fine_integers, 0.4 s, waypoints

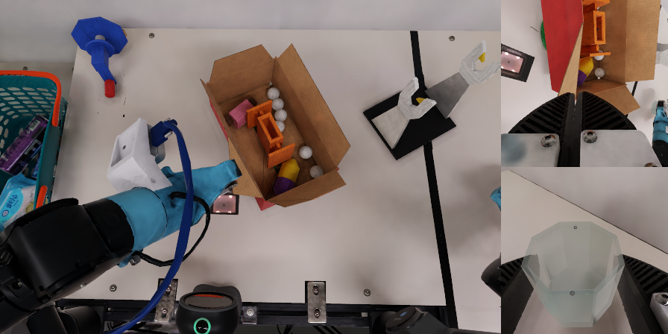R 244 -581 46, 63 -66 -41, -72 -69 1, 66. L 220 12 226, 42 -45 -79, 29 -76 58, 0. Camera 110 -32 700, 27 1 -96, 1 -100 -1
24417,-58066,4559,21405,-9052,13811,6588,21958,1155,22567,24752,5528,4410,0

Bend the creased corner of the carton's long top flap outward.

23825,-58674,3959,20998,-9151,13857,2453,21465,648,17067,24935,5586,4112,0
